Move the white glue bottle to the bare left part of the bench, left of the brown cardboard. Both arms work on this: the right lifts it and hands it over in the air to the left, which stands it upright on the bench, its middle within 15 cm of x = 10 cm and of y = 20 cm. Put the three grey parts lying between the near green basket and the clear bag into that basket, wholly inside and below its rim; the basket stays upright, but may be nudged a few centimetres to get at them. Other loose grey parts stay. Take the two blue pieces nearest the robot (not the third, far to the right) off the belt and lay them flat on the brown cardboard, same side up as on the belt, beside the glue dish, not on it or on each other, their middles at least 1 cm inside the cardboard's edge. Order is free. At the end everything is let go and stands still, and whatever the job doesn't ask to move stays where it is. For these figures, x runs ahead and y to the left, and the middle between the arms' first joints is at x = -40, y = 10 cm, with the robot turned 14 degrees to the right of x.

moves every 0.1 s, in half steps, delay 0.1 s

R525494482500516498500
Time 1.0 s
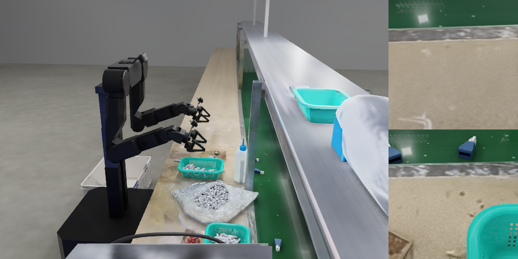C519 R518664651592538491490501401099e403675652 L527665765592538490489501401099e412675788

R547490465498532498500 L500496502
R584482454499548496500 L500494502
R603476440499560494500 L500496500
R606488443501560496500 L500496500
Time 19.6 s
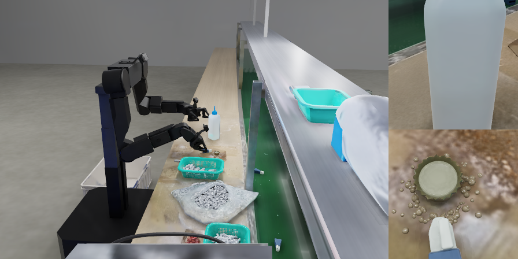C519 R520686684569572504506500400024e418675653 L520667770566514426426499433095e416655829

R492526500
R494518499
R494516499
R494514499
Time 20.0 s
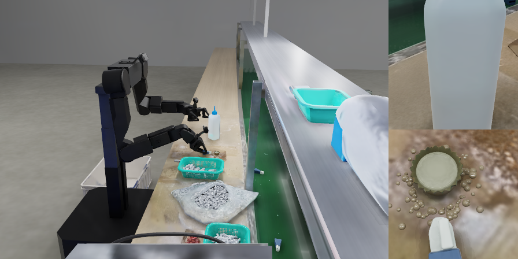C519 R520688684569572504506500400024e417675653 L520667770566514426426499433095e416655829

R492514500
R492514500501500504516
R494512499501500504516
R496510499500500502514
R498504498
R498504498
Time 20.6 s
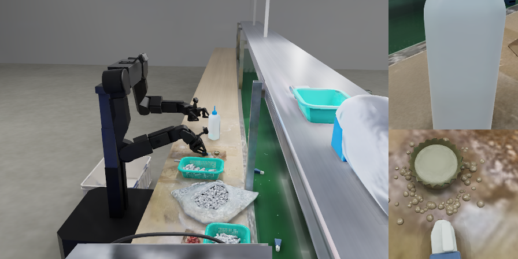C519 R519689684569573504506500400037e417675653 L520667770566514426426499433095e416655829

hold
hold
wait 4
R500468498
R502436498
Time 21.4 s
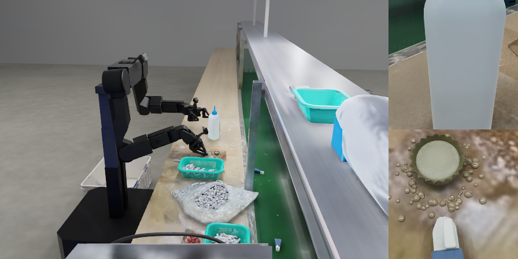C519 R518690684566575504506501400037e418675653 L520667770566514426426499433095e416655829

R532414480500506492500
R563412463499512486500
R597442437497520486500
R612476415497528488500
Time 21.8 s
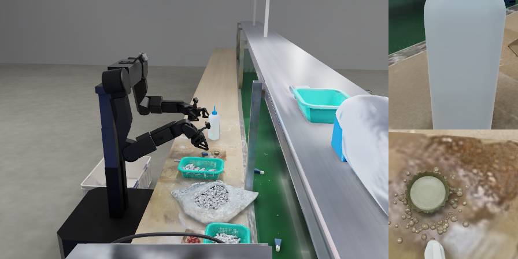C519 R524679680568573502502501400037e424673652 L520667770566514426426499433095e416655829

R617504408497532497505
R616508412500530498505
R620502415499530494505
R617504412499530496500
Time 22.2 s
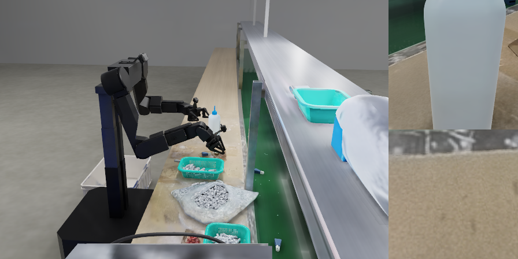C519 R546679662571569487481500402042e440668652 L520667770566514426426499433095e416655829

R614510417500528498500
R613514419500530498500
R588526445500518502500
R564538473503506505500
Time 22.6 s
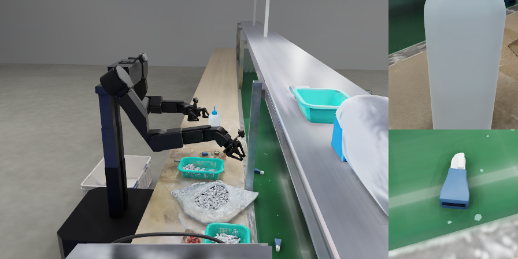C519 R571680644570565471461500408043e458658652 L520667770566514426426499433095e416655829

R529532491503502505500
R504520501503502505500
R504498509
R506490509
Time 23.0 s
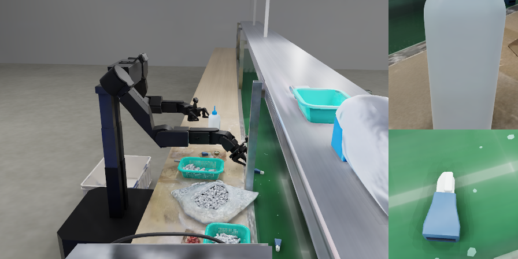C519 R573685641568567470460499408043e464653652 L520667770566514426426499433095e416655829

R508488508
R508488506
R506490507
R505490503
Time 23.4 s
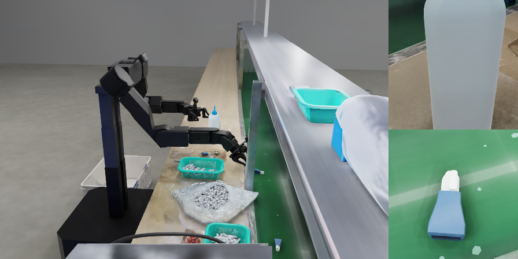C519 R573685642568567470460500408043e464654652 L520667770566514426426499433095e416655829

R504492501
R504494499
R504494499
R502496500
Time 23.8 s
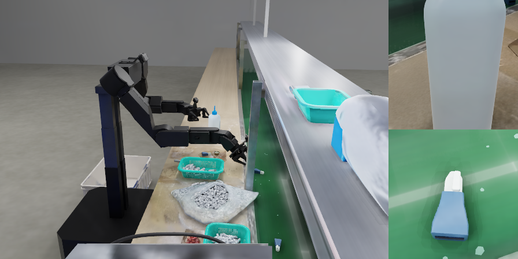C519 R574685642568567471460500408043e464653653 L520667770566514426426499433095e416655829

hold
hold
hold
R517510492500498500500
R536518486
